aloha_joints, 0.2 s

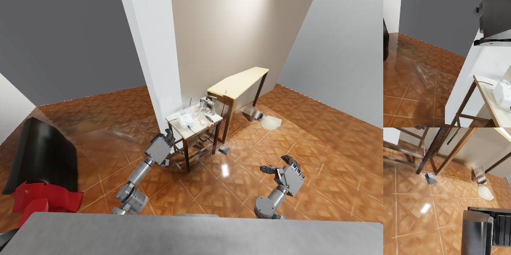R joints -107 91 -132 87 71 96 134, 427 -438 139, 71 20 -67, -20 98 8, 124, tips -60 -28 152, -103 -170 146, -79 -190 142, -5 -90 64. L joints -76 -90 -74 98 -123 -14 7, 502 227 235, 46 55 -70, 88 -20 42, 128, tips -62 47 147, -94 190 126, -73 219 119, -11 105 32. Torso joints 32. Base. Camera 58 -1 807, 73 5 -68, 3 -100 -3
[-1.330, -1.572, -1.288, 1.719, -2.154, -0.243, 0.120, 1.00, -0.062, 0.047, 0.147, -0.094, 0.190, 0.126, -0.073, 0.219, 0.119, -0.011, 0.105, 0.032, -1.864, 1.593, -2.311, 1.512, 1.235, 1.672, 2.338, 1.00, -0.060, -0.028, 0.152, -0.103, -0.170, 0.146, -0.079, -0.190, 0.142, -0.005, -0.090, 0.064, 0.032, 0.000, 0.000, 0.000]

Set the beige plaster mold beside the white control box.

[-1.309, -1.596, -1.200, 1.754, -2.231, -0.085, 0.098, 1.00, -0.062, 0.047, 0.147, -0.094, 0.191, 0.126, -0.074, 0.219, 0.119, -0.011, 0.105, 0.032, -1.864, 1.593, -2.311, 1.512, 1.235, 1.672, 2.338, 1.00, -0.060, -0.028, 0.152, -0.103, -0.170, 0.146, -0.079, -0.190, 0.142, -0.005, -0.090, 0.064, 0.032, 0.000, 0.000, 0.000]
